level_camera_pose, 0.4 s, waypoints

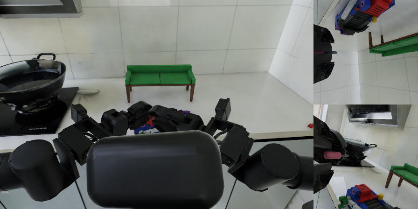R -8 374 488, -75 17 64, 31 95 11, 29. L -32 372 517, 63 17 76, 18 -98 7, 5. Camera 562, 0 55 83, 100 0 0
R498594372425517564531595511029 L492593379563517576518402507005

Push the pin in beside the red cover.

R498594373425516565531594512000 L492593379563517576518402507000
